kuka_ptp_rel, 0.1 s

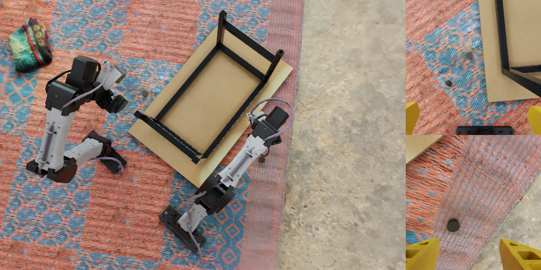R joints 3 123 114 -72 8 -59, 455 -220 119, 16 -13 -98, 86 -46 20, 55. L joints 21 63 89 -91 11 20, 195 262 296, 46 -2 -89, -2 -100 2, 94. Camera 147 -187 1366, 13 12 -98, 69 -73 0

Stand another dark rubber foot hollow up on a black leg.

R: PTP_REL {A1 -0.18, A2 0.85, A3 -0.79, A4 -0.49, A5 1.50, A6 -1.44}
R: GRIP(55.9)
